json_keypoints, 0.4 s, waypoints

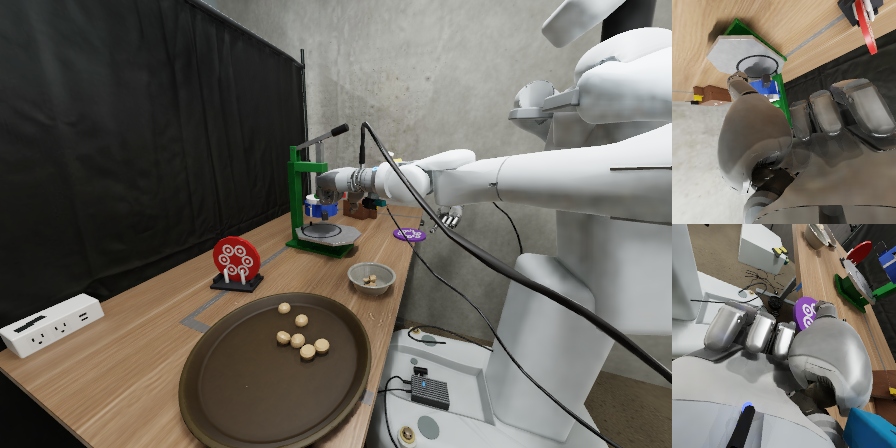R 220 -289 52, 52 85 -10, 10 6 99, 44, tips -24 -130 246, -21 -186 246, -3 -140 142, 17 -141 135, 35 -148 125. L 512 172 227, 38 -32 -87, 92 7 37, 93, tips -73 113 223, -75 225 223, -30 149 127, -9 151 124, 10 157 116. Camera 279 780 407, 33 -88 -34, -94 -35 -1
{"right": {"points": [157.6, -390.5, 64.7, 216.6, -290.4, 20.9, 222.9, -286.7, 84.0], "thumb": [-23.8, -130.1, 245.5], "index": [-21.1, -186.3, 246.4], "middle": [-3.3, -139.6, 141.7], "ring": [16.8, -141.4, 135.3], "little": [35.0, -147.6, 124.6]}, "left": {"points": [466.5, 210.2, 331.6, 564.0, 176.0, 248.5, 459.5, 167.8, 206.1], "thumb": [-73.2, 113.3, 222.6], "index": [-74.9, 224.6, 222.9], "middle": [-30.1, 149.3, 127.2], "ring": [-9.0, 150.7, 123.6], "little": [10.4, 156.8, 115.9]}}

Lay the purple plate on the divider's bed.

{"right": {"points": [166.2, -388.4, 20.3, 226.3, -289.3, -23.9, 233.6, -285.8, 38.0]}, "left": {"points": [466.5, 210.0, 331.6, 565.0, 176.0, 248.9, 458.4, 167.6, 205.7], "thumb": [-73.2, 113.7, 222.7], "index": [-74.6, 223.9, 223.1]}}
